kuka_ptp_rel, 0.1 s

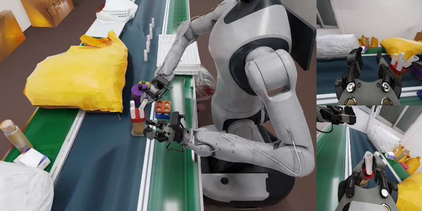R joints -34 -51 0 -92 -61 6 -23, 418 61 211, 41 91 2, 83 -39 40, 20. L joints 109 -51 -72 -112 59 19 35, 399 254 269, 96 -15 25, -16 -99 -1, 38. Camera 357 755 919, 0 -69 -73, -100 1 0

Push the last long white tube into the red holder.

R: PTP_REL {A1 -0.16, A2 -0.02, A3 -0.04, A4 -0.05, A5 -0.02, A6 0.11, A7 -0.02}
R: GRIP(0.0)
L: GRIP(38.7)
